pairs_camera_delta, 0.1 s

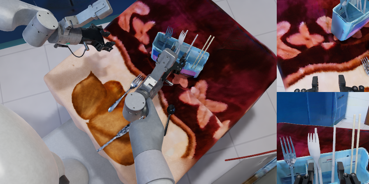R 130 -127 961, 56 -67 48, 81 56 -17, 37. L -99 -174 942, 60 -7 80, 44 86 -26, 33. Camera 1020, 0 -29 -96

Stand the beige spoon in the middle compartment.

R: position x=-17 y=+17 z=-7 rotation rx=-2.8 ry=-1.9 rz=+0.1 grip=+1 | L: position x=+0 y=+0 z=+0 rotation rx=+0.0 ry=+0.0 rz=-0.1 grip=+1
